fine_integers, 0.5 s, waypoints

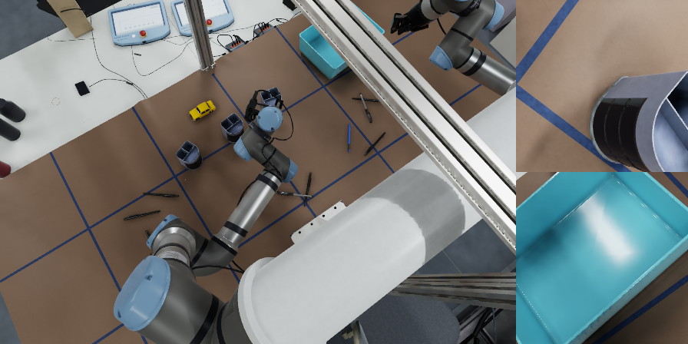R 493 -581 353, 37 2 -93, -56 -79 -24, 28. L 536 -80 151, 34 -38 -86, 48 -72 50, 28. Camera 61 329 1361, 25 -17 -95, -56 -83 0
49284,-58126,35306,-28017,9423,-5280,2760,53626,-8018,15093,25192,7975,2923,2827

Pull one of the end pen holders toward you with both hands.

49281,-58114,35308,-28019,9419,-5276,2795,54260,-7072,15108,25228,7997,2969,2806
